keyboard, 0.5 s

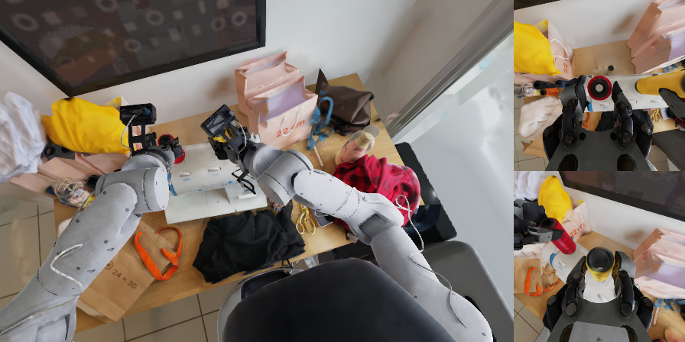R -99 617 310, -66 43 62, 68 0 73, 47. L -229 616 284, -8 70 71, 99 -1 13, 43. Camera 1015, 0 95 32, 100 0 0

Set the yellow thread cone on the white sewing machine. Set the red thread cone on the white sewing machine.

R> f9 z28 L> f7 z32
